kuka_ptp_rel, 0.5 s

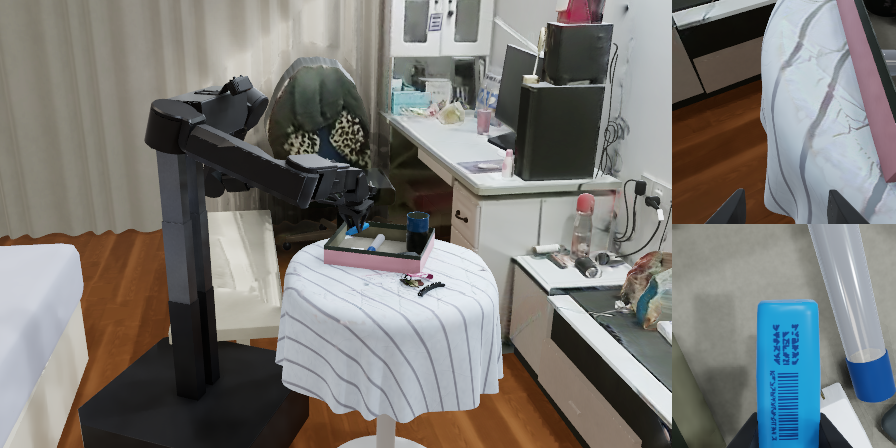R joints -71 0 98 -79 -76 -9 69, 397 141 81, 3 18 -98, 96 -29 -2, 23. L joints -32 -17 22 126 26 -6 -38, 274 342 93, 87 2 -50, 2 -100 -1, 36. Camera 993 -1662 788, -32 88 -34, 94 34 0

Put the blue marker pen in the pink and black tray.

R: PTP_REL {A1 1.47, A2 -4.81, A3 5.12, A4 10.10, A5 3.44, A6 18.95, A7 -6.48}
R: GRIP(0.0)
L: GRIP(35.0)
